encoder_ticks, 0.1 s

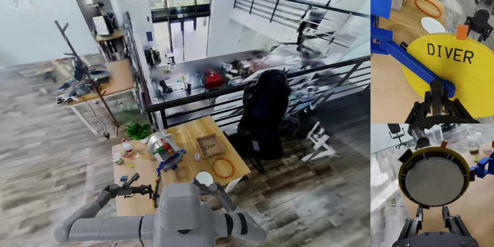R joints -10 38 -30 -116 27 12 47, 227 47 192, 4 98 -17, 98 -7 -21, 33. L joints -8 97 54 -103 -78 -5 -58, 259 263 159, 16 -88 -45, -78 -39 50, 20. Camera -65 -12 1292, 65 0 -76, -2 -100 -1
1934,2484,1706,726,2352,2182,2584,33,1962,3155,2657,878,1165,1995,1389,20

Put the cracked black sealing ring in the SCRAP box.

1924,2427,1687,725,2422,2284,2555,34,1962,3155,2657,878,1165,1995,1389,0
